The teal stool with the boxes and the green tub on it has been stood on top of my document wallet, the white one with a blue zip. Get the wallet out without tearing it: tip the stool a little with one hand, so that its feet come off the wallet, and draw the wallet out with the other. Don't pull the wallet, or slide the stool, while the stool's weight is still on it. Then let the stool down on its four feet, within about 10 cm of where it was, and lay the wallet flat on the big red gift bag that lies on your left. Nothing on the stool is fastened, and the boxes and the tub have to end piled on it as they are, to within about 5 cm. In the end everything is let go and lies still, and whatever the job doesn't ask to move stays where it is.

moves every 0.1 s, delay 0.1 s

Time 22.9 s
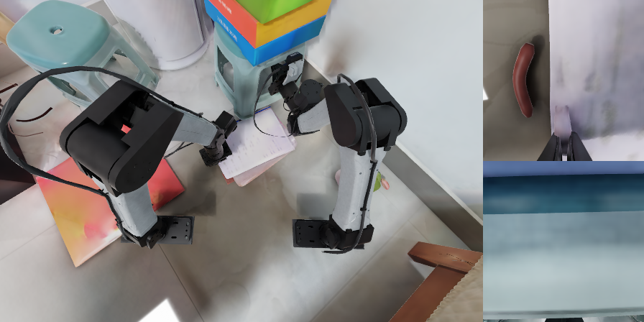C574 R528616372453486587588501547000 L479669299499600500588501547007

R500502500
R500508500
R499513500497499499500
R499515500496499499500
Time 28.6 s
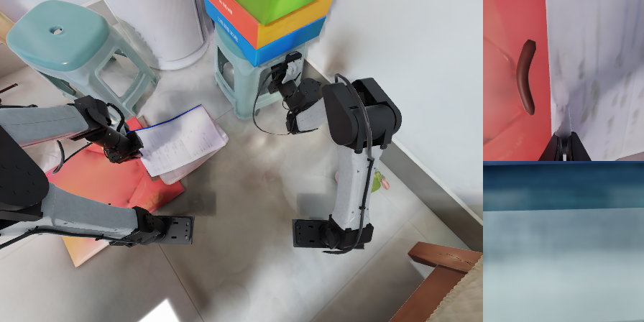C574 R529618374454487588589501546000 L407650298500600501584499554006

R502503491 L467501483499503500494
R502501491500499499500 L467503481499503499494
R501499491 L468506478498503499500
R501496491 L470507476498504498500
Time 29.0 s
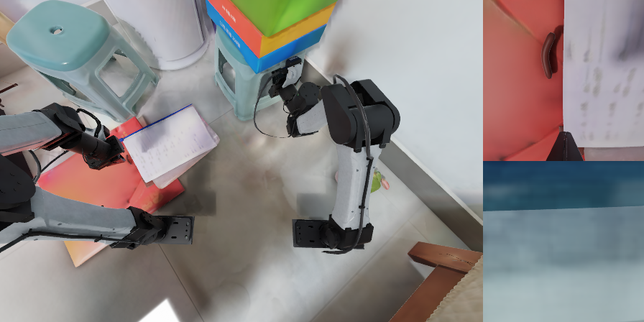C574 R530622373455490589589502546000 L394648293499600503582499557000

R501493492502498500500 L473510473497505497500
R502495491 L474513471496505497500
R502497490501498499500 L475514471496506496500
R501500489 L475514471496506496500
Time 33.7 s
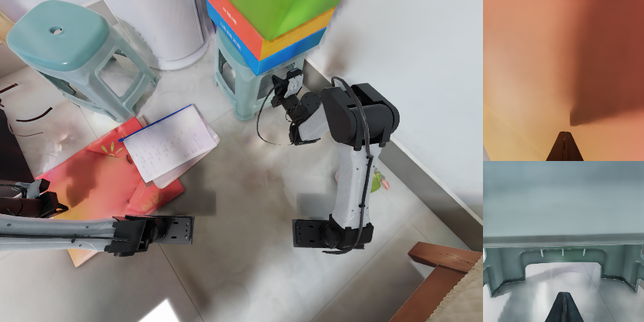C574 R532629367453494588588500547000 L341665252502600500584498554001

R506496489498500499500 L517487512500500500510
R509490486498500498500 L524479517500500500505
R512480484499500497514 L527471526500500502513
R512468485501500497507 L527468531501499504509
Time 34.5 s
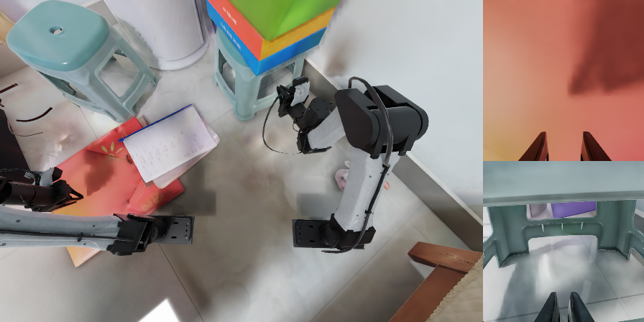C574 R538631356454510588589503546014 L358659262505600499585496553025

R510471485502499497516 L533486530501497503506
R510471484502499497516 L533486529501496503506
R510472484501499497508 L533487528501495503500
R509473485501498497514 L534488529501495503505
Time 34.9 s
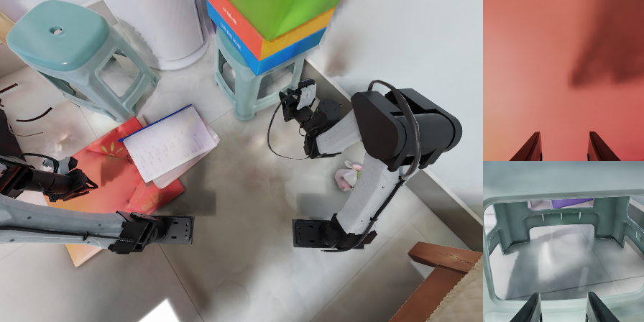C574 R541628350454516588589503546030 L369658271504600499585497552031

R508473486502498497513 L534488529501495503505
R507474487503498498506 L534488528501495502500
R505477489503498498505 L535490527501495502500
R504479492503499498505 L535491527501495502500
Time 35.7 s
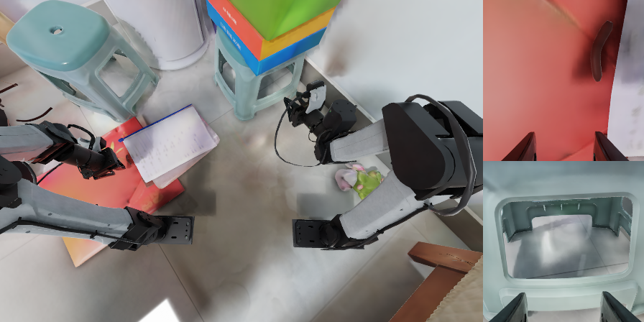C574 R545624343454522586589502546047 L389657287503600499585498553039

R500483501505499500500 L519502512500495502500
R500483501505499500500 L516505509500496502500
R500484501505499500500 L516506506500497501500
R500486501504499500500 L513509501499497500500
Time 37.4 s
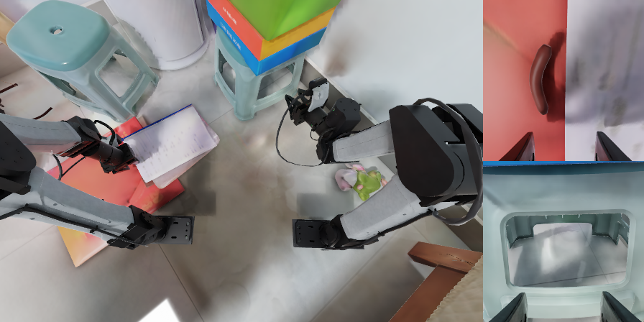C574 R545621343453519586588501547047 L396664293501600501583499556040

L505501497
L502500498
hold
hold
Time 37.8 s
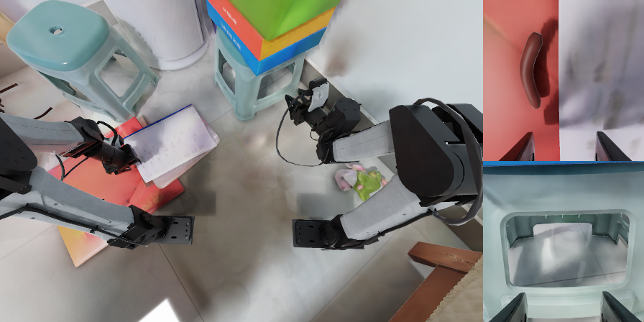C574 R545621343453519586588501547047 L397665292502600500582499557040

hold
L499502500
L499505500
L500506500
L501505498499500500460
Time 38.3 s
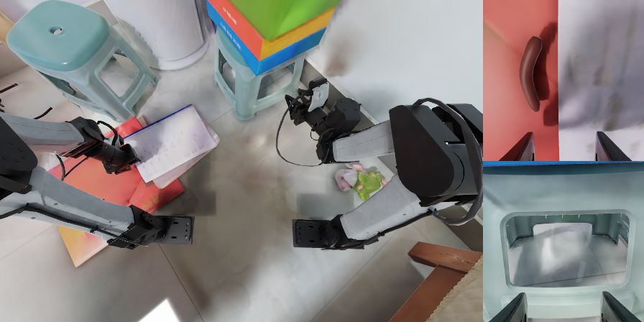C574 R545621343453519586588501547047 L397665293501600501582499557040

L501503498498500500460
L500502499499500500484
L499502499
L499502499
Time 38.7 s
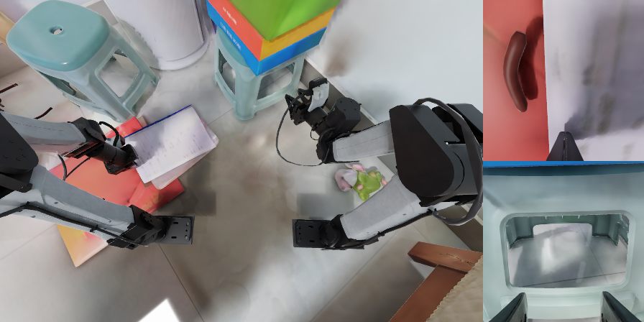C574 R545620343453519587588501547047 L398666293502600500582498557000

L499501499
hold
hold
hold
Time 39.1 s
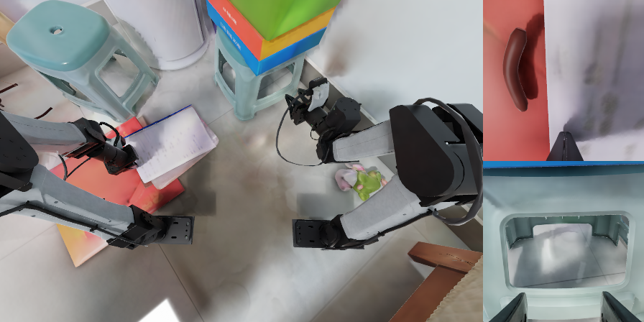C574 R545620343453518587588501547047 L398666292502600500582499557000

hold
hold
hold
hold
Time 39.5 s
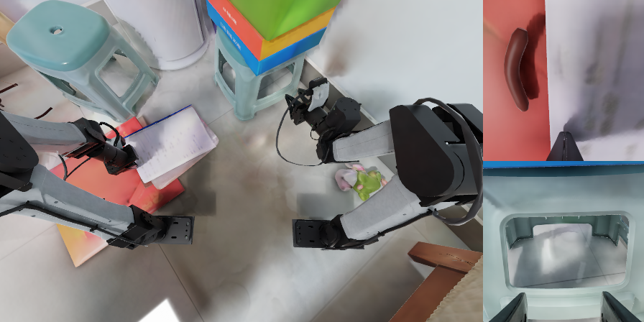C574 R545620343453518587588501547047 L398666292501600500582499557000

hold
L497496503500500500525
L496492505500500500525
L492492509501500501532
L490493512501500501517
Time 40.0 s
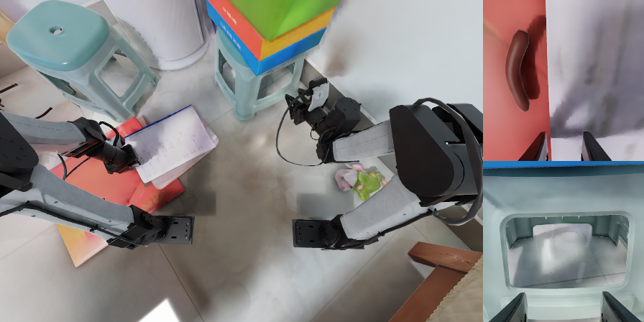C574 R545620343453518587588501547047 L397666293502600499582499557028

L490494512501500501508
L491496510
L494500507
L495504505
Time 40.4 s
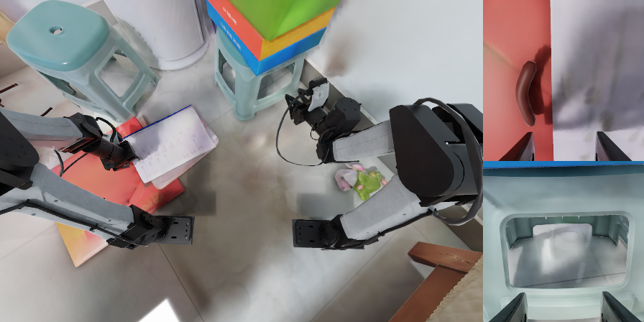C574 R545620343453518587588501547047 L395665296501600500582499557040

L496505504
L496502504
L495499505
L495497506502500501460
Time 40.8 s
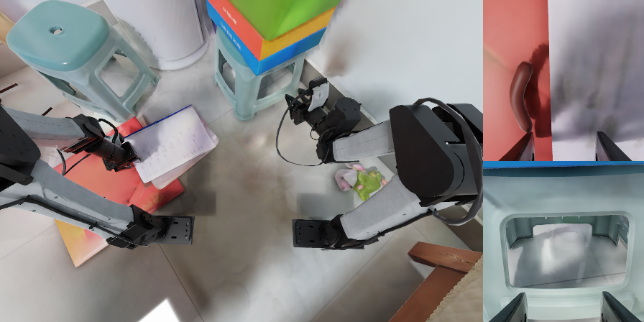C574 R545620343453518587588501547047 L396667295502600498582499557040

L495497506502500501460
L495497506502500501483
L495497506502500501491
L495498505502500501491
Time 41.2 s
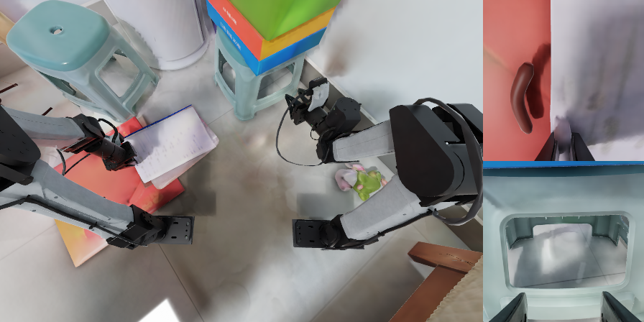C574 R545620343453518587588501547047 L395666296502600498582499557009

L496498504501500501491
L498499502
L498499502
hold
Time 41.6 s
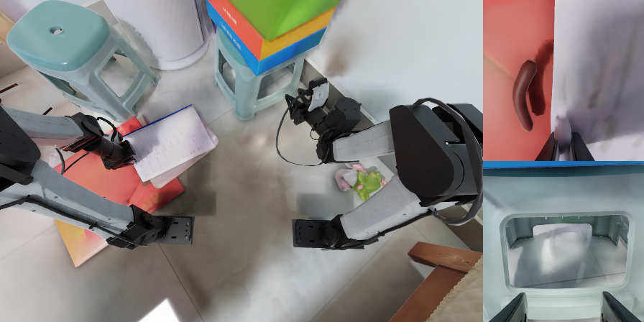C574 R545620343453518587588501547047 L395666297501600499582499557009

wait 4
L499499498
L497498496
L494495493
L490492490
L484488485
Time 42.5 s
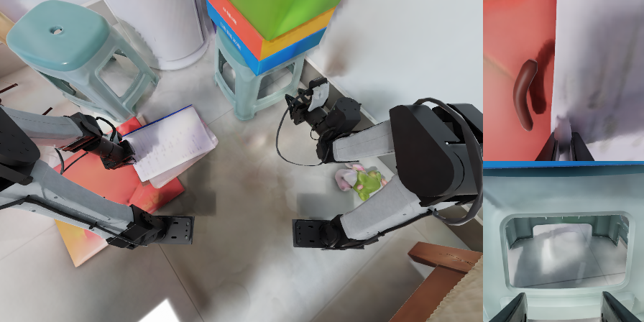C574 R545620343453518587588501547047 L394666296501600500582499557009

L479485483
L474483481501503501491
L470483480502504501491
L466485477502505502491
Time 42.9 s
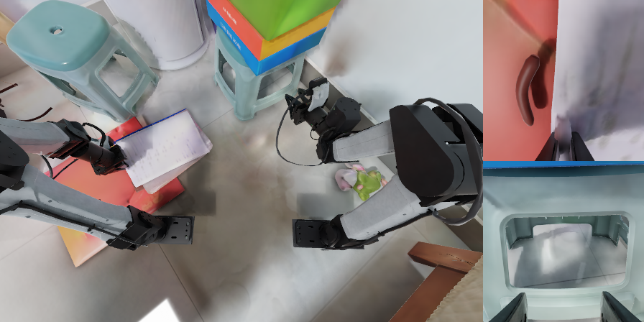C574 R545620343453518587588501547047 L387664290502600498581499558009

L465487474502505502491
L465488473502505501491
L464490473501506501491
L475492482501506501491
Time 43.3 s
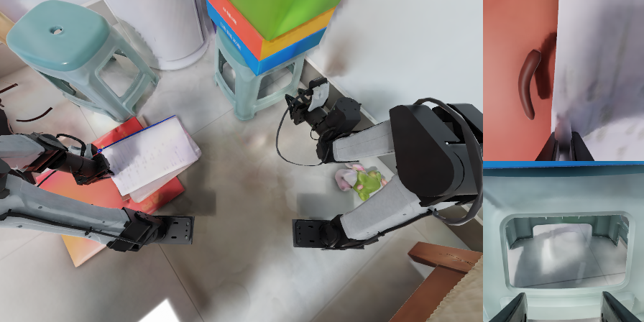C574 R545620343453518587588501547047 L376662282502600500581499558009

L477496481501505501491
L478500477500505499491
L482501479499504498491
L480502477499504498491
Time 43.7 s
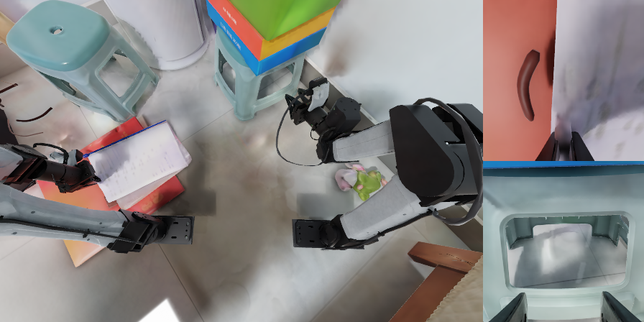C574 R545620343453518587588501547047 L366661276500600501582500557009

L477501476500504499491
L481501480500503499491
L480501478500503499491
L477502477500504498491
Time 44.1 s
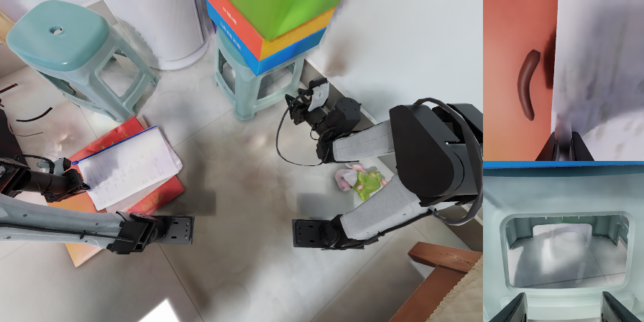C574 R545620343453518587588501547047 L358661269500600501582500557009

L483502480500504498491
L483503480500504499491
L484503482500504498491
L487504485500503498491
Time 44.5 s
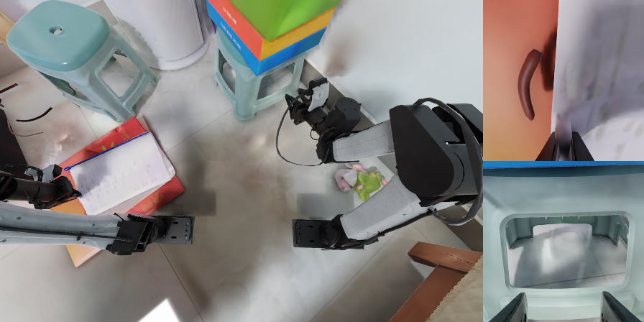C574 R545620343453518587588501547047 L351661263500600500583500556009

L488505484500503498491
L491505487500503498491
L491505488500503498491
L495504490
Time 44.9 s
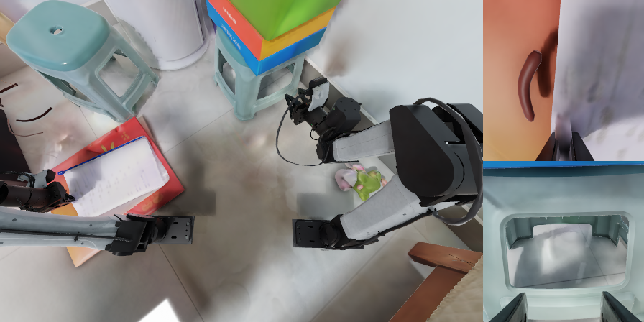C574 R545620343453518587588501547047 L345663259500600500583500556009

L496503491
L497504492
L497504491
L497504491
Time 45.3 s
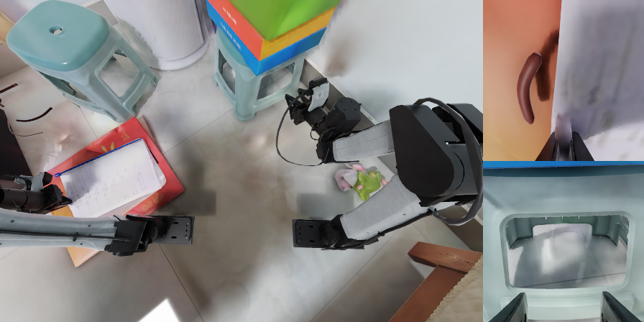C574 R545620343453518587588501547047 L343664257500600500583500555009

L499503493
L499503493
L499504493
L500503494
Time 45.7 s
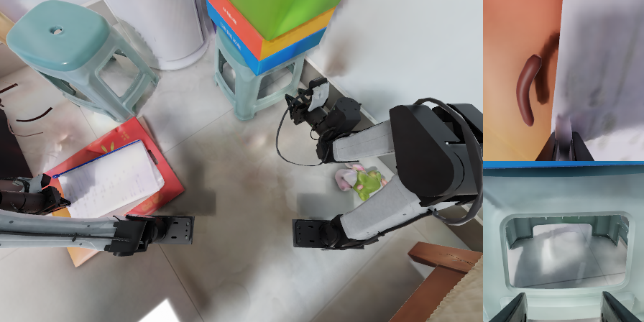C574 R545620343453518587588501547047 L341664256500600500583500555009

L502503495
L503502496
L503502496
L503502496
L503502496
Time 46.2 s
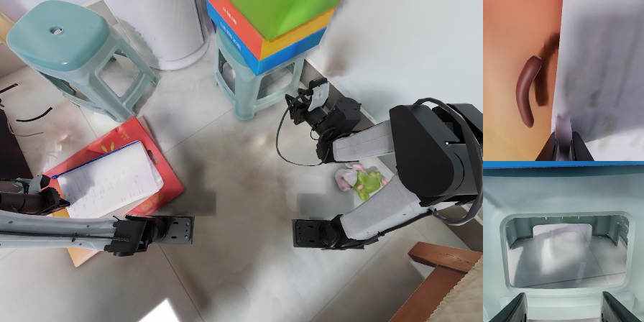C574 R545620343453518587588501547047 L341665255500600500584500555009

L503502497
L503501499
L503501500
L502501501
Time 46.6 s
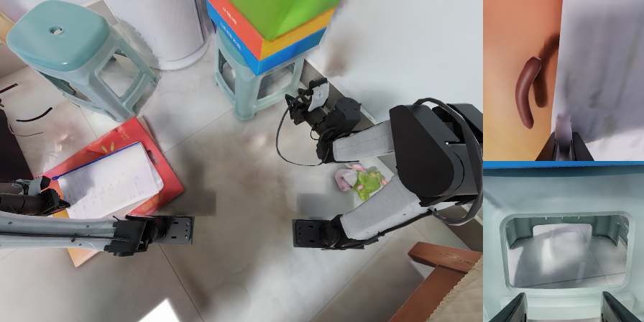C574 R545620343453518587588501547047 L341665255501600500584499554009

L502501501
L502501500
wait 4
L501500501500500500507
hold
hold
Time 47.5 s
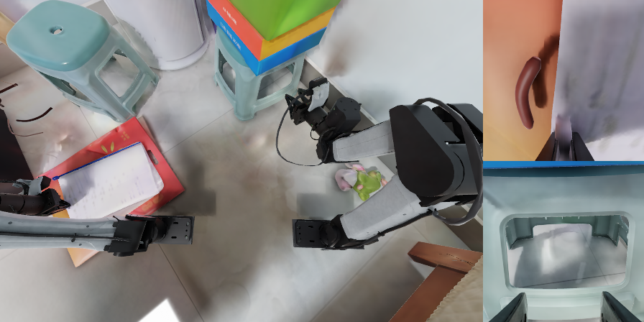C574 R545620343453518587588501547047 L341665255501600500584499554009

hold
hold
L502500500500500500514
L501500500500500500510
L502500500500500500505
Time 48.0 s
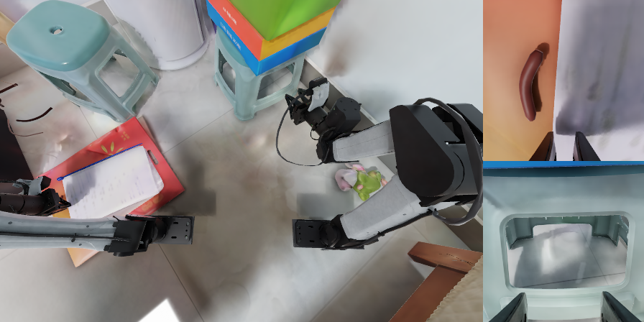C574 R545620343453518587588501547047 L341665255501600500584499554017

hold
hold
hold
L500494501500499500514
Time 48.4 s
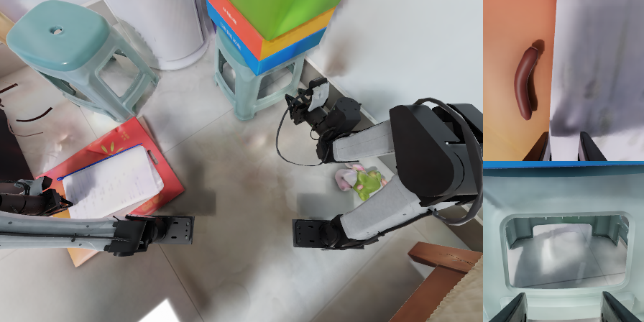C574 R545620343453518587588501547047 L342665254502600500584498554020

L499489501500499500514
L498477501500499501516
L494465502501499503510
L488451503501499505512
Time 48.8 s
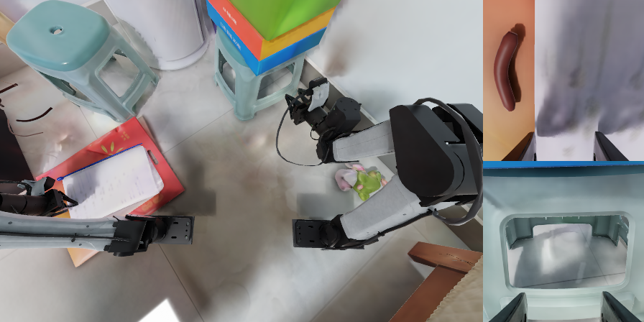C574 R545620343453518587588501547047 L345665254507600499584495554040

L482440504502499508508
L478439504502499510510
L479442504502499509507
L482453504502499508505
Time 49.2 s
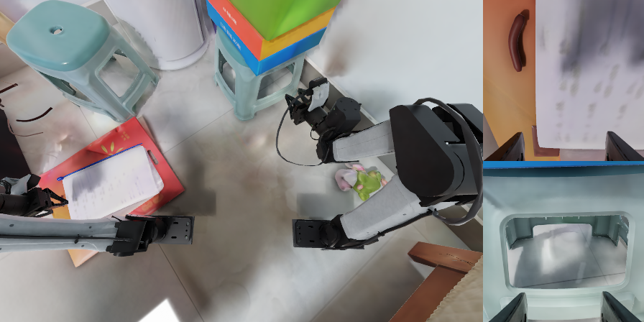C574 R545620343453518587588501547047 L346651254508600499584494554054

L483463504501499508500
L485473503501499507500
L486478503501499507500
L486481503501499507500
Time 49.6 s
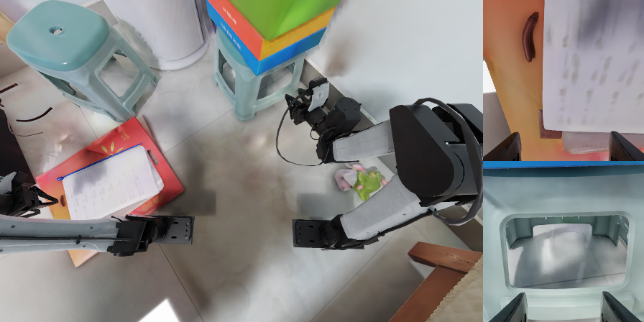C574 R545620343453518587588501547047 L345645254507600499584495554057

L487481503501499507500
L487481503501499507500
L487481503501499507500
L488483502501500506500
L493490501501500504500
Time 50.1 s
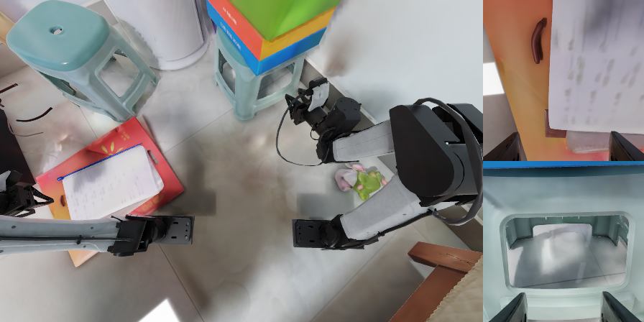C574 R545620343453518587588501547047 L342642254503600500584497554057

L498497501
hold
hold
hold
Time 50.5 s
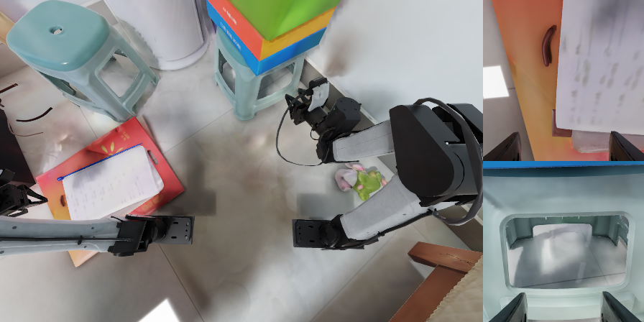C574 R545620343453518587588501547047 L341640255501600500584499554057

hold
hold
hold
L501502500
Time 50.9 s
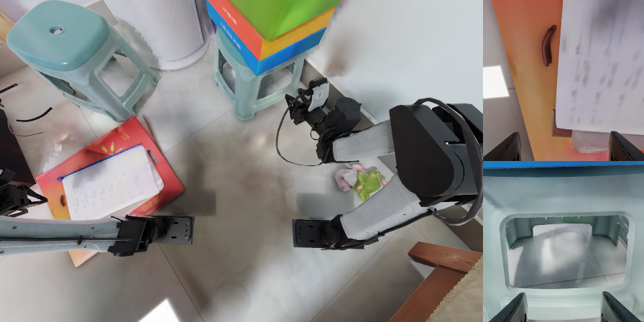C574 R545620343453518587588501547047 L341640255501600500584499554057

L501502500
hold
hold
hold
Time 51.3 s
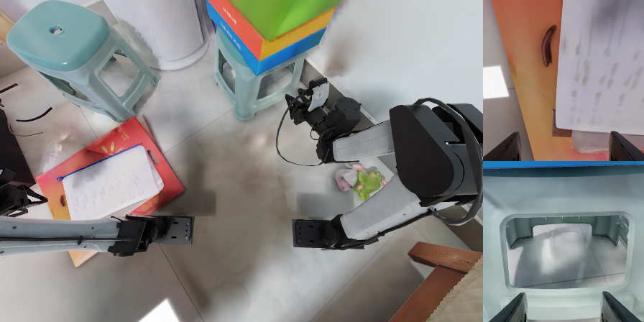C574 R545620343453518587588501547047 L341640255501600500584499554057

hold
hold
hold
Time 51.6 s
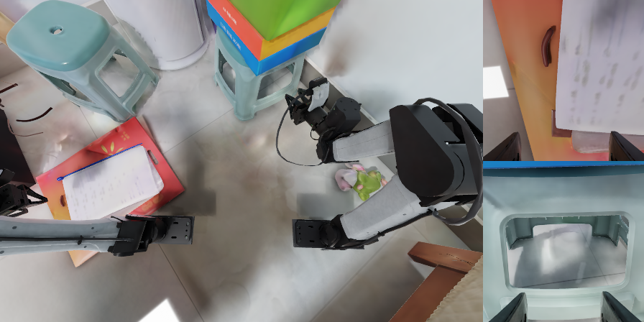C574 R545620343453518587588501547047 L341640255501600500584499554057

hold
hold
hold
hold
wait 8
done
